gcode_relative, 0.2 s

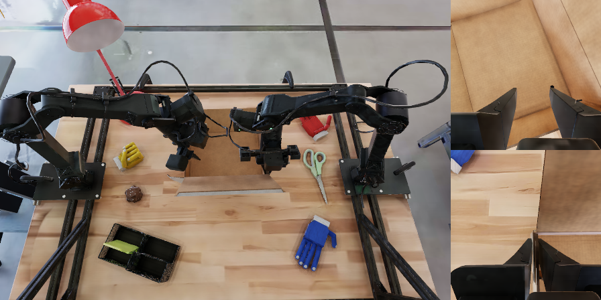R 8 -138 72, -47 -2 -88, -2 100 -2, 5. L 64 75 102, -14 -46 -88, -95 32 -2, 35. Camera -253 8 834, 40 -2 -92, -2 -100 1

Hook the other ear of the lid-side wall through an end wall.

T1 G91 G1 X0.0 Y0.0 Z0.0 A0.0 B0.0 C0.0 S0.0
T2 G91 G1 X-12.0 Y24.6 Z6.8 A1.1 B-0.3 C-4.8 S19.7
